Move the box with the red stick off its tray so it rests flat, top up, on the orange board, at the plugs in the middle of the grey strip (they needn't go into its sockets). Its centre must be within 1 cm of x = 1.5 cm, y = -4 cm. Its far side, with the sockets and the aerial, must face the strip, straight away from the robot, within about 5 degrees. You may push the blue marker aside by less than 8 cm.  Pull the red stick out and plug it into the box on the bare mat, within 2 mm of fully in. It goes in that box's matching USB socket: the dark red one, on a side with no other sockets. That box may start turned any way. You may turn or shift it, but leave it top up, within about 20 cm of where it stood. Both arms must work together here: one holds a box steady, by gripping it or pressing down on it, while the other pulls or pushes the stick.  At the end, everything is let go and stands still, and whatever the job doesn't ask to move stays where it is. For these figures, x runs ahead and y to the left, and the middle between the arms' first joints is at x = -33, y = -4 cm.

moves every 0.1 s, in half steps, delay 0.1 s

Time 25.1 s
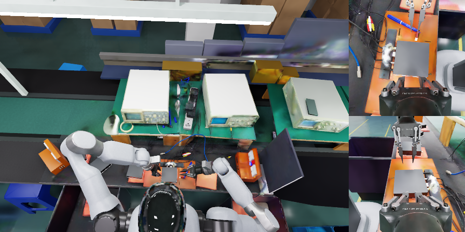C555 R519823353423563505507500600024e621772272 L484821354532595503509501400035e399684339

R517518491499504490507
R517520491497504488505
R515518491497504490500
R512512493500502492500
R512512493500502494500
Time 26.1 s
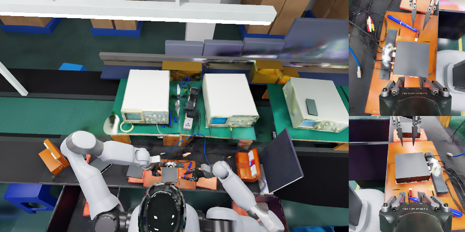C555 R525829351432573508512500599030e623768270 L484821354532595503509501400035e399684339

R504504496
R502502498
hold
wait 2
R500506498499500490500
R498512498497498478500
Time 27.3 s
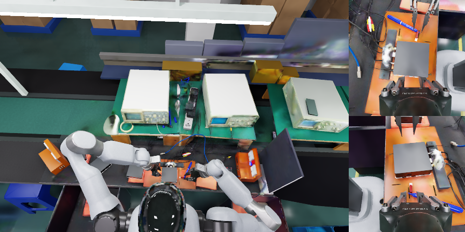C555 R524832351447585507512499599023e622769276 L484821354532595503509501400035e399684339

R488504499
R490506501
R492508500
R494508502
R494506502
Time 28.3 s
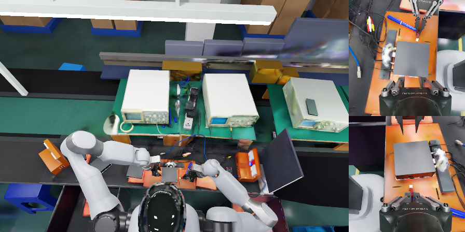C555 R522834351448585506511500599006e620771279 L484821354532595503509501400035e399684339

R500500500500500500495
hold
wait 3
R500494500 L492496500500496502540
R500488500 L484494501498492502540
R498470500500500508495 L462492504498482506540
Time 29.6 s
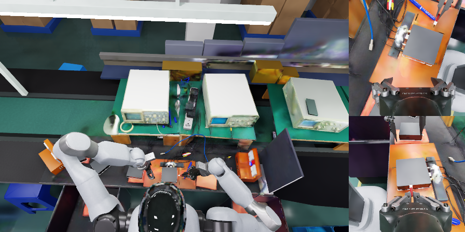C555 R518821352434575507510500599006e621771276 L467819357521597509541499409094e396676333

R457482511501500512495 L456498501496480508500e527458490
R455490511500500508495 L456498507498482508500
R439494516500500508495 L444498505498476508500
R437494512501498510495 L446498505498478506500e505474484
R441494514500498508495 L442500501500478504500e503474480
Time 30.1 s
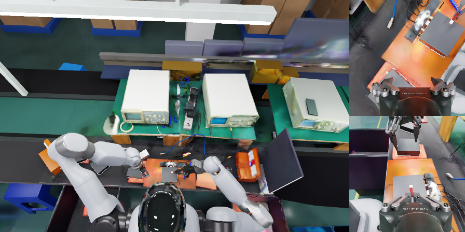C555 R505818355428569507510500600006e615777280 L455819357513599509559500419094e396671328

R439494516500500508495e470522532 L428502504502476502500
R437492514501498510495e472520530 L430504498500476500500
R447494511500498508495 L432504500502478500500e472492468
R447494513500500508495 L428504500502480500500e472490464
R447494513500500508495 L422506499502478498500
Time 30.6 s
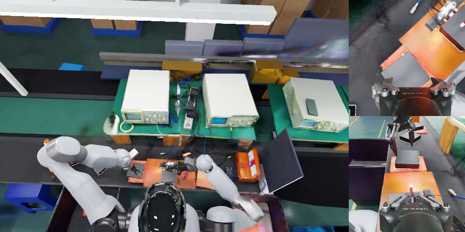C555 R491816359423563508509499600006e607783286 L438819358510599513573501432094e391668321

R466498508 L452504501502486498500
R480498505 L452504501502486500500
R482500505500500502495 L438502502504482498500e474498466
R476498503 L422506501504478498500
R484500503e499496512 L450504501502486500500
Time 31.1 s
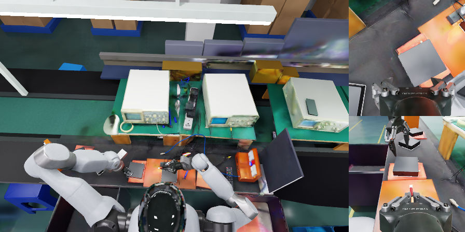C555 R484815361421561507509499600006e603786289 L423820358510598517583501444094e383668313

R494500500e507492510 L452504501502486500500
L438502502502482498500
L422506501502478498500
L450502503504486500500
L450504501504486500500e476510467
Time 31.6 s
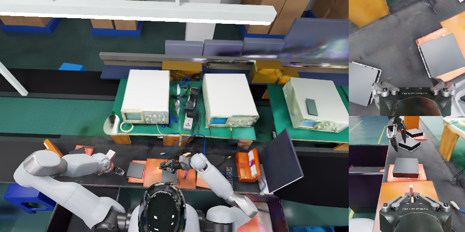C555 R483815361421561507509500600006e603785290 L410821358508598520590501456094e378669305

L438504502504482498500e472512460
L422506501504478500500
Re510488507 L450502503504486500500
Re513488509 L452504501502486500500
L440506500504480498500
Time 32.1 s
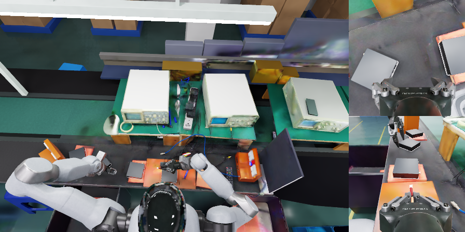C555 R483815361421561507509500600006e604784291 L397822358506597524595501469094e374670298

L424506501504478500500
L452504499502486500500
L458502503502488500500e489508481
L458504501504486498500e487510479
Re513488509 L452504499502486500500
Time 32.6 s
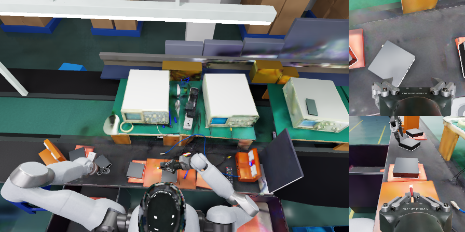C555 R483815361421561507509500600006e605784291 L383823359504596528599501483094e372671294

Re513486509 L462504498502490500500
L470502500502492500500
L480502497502494500500
L484502501502494500500
L486504499
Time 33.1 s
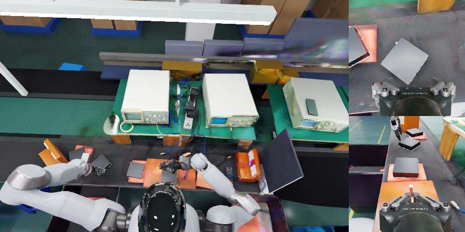C555 R483815361421561507509499600006e606782293 L377823359502596530599502489094e371671293

L486502499500496500500
Re513484509 L486502499
Re515484511 L488502499500496498500
L486502499500494498500
L490502499
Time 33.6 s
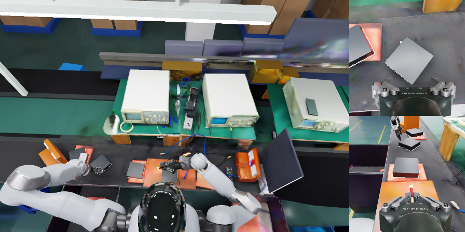C555 R483815361421561507509499600006e607780294 L373824359501595530600501493094e370672292

L496502496
L500502496
hold
hold
hold
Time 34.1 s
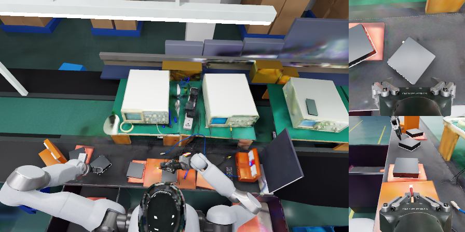C555 R483815361421561507509500600006e608780294 L373824359501595530600501493094e370673292

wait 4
L498510500
L498520500
L496540504
L496552508
L497550512
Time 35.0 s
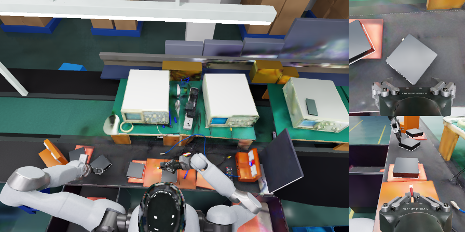C555 R483815361421561507509500600006e608780294 L373831359502596529600500494094e367678293

Re511486509 L497542516
Re513484511 L497526522500502502500
L497514524500504502500
L502502536498514502500
L506500536496522502500
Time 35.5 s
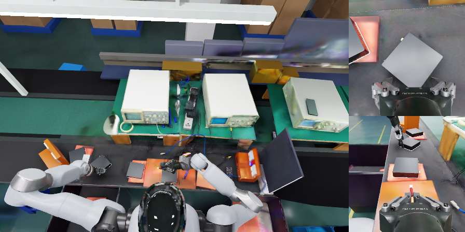C555 R483816361421561507509499600006e609778295 L373837363502596528599501489094e364687296

L511496545496528502500
Re511484511 L515494547494532502500
Re513482511 L519494549494532502500
L519496547494534504500
L523498543494534504500
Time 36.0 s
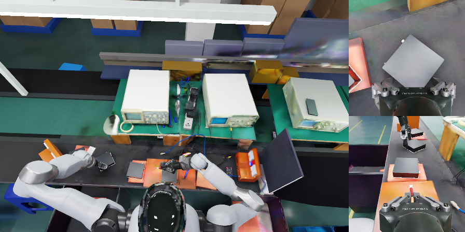C555 R483815361421561507509499600006e610776296 L378837374508597521592501462094e367689305

L527496544496534504500
L531496542496534504500
Re511482511 L530498540496534504500
Re513480513 L534498538496534502500
L536498534496534504500
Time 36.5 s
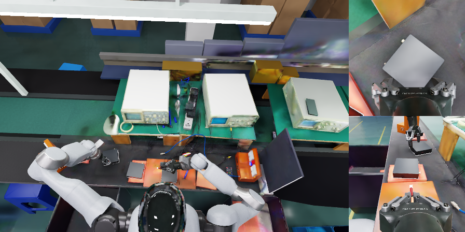C555 R483815361421561507509499600006e610776298 L385836383510599514577501436094e376687320

R489500509 L538496532498536504500
R475500516 L542496530498536504500
R454500527500502502495 L537496522496530504500
R440502536500504502495 L537496520498526504500
R452502529e471500546 L527498514498518502500e513502515
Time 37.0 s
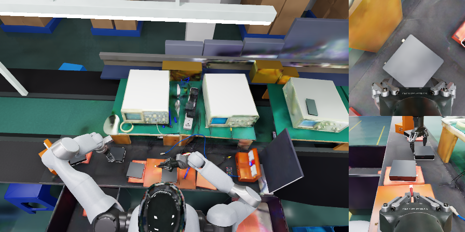C555 R476816366421560509510499599006e606777303 L394835389509599508556502417095e385686329

R452502529500504500495e471494548 L520500507498514500500e504506508
R446504535 L516500505500510500500
R442502532 L516500505500508500500
R444502535500504500495 L512500501
R442504540 L504498496
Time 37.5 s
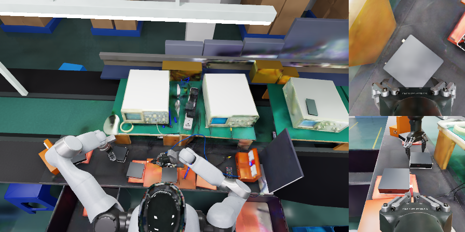C555 R463816374421560511513499599006e595779313 L396834390508599507550502413095e386686331

R444504531500504500495e459492547 L498498494
R446510533e459488547 L496490492
R442518532 L492482494
R448516527500502498495 L494482496
R449524523 L502482498
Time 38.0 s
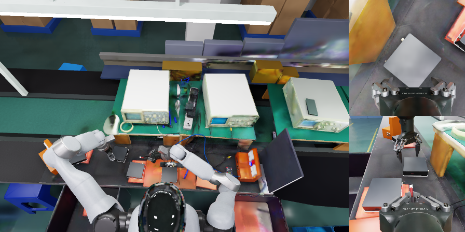C555 R449818381421560513515500599006e583780322 L395831389509599507550502413095e386684329

R445534521 L510480501
R447534517e460486534 L510480505
R457530517e470480534 L514488507500502500460
R469528516 L516494507500502500460
R473524512 L516496507500500500460
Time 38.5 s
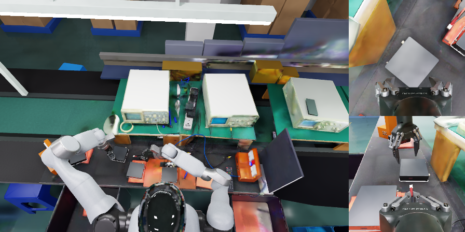C555 R437825385421560513516500599006e573779327 L397828390509599507549502413066e386682329

R477520509 L514496505500500500460
R483516509e489480523 L512498505500502500460
R488512507e497476524 L510498505500502500460
R494510508 L508500504500500500473
R492508508 L508500502500500500488
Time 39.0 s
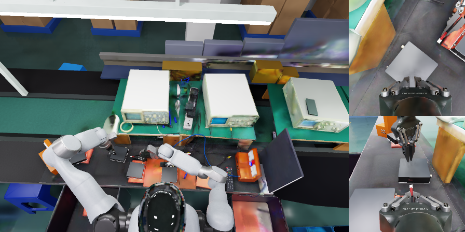C555 R433828386421560513516500599006e569777331 L399827391509599507550502413000e388682329

R490508507 L508500504
R492508506e497478520 L510500503
R492508506e499476522 L508502504
R496508508 L506502502
R498506506 L504502502
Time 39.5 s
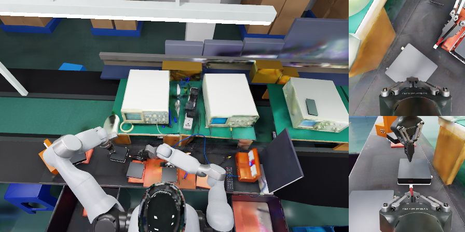C555 R430830387421560512516500599006e567775333 L400827391509599507549502413000e388681330

R500502506 L504500502
R502502506 L504500502
R502500504 L504502502
R502500504
R502500504
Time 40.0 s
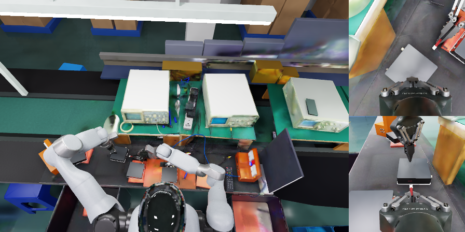C555 R430830387421560513516500599006e567775333 L401827391509599507549502413000e388682330

hold
hold
hold
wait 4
R496504500 L500502500
R494508500 L500506500
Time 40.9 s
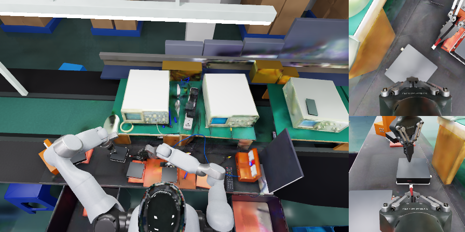C555 R430830387421560513516499599006e567774334 L401827392509599507549502413000e388682330

R490510501 L500508500
R490508499 L500506500
R490508499e495486514 L500504502
R490508499e495482516 L502504502
R490508501 L502506500
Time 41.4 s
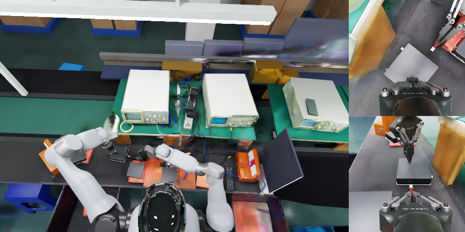C555 R428832387421560513516500599006e565773335 L401829392508599507549502413000e388683331

R488506501 L500504500
R488506501 L500504500
R488506501
R488504499 L502504500
R486504499e491486513 L502504500
